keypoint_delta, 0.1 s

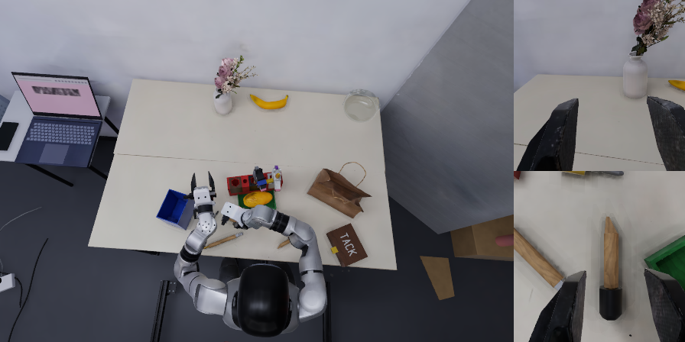R -65 1051 201, -39 91 16, 40 1 92, 37. L -175 876 318, -16 -2 99, 98 6 16, 43. Camera 1124, 1 93 35, 100 -1 0

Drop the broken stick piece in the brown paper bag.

R498519501504502506501501497 L500500500504500501495500499
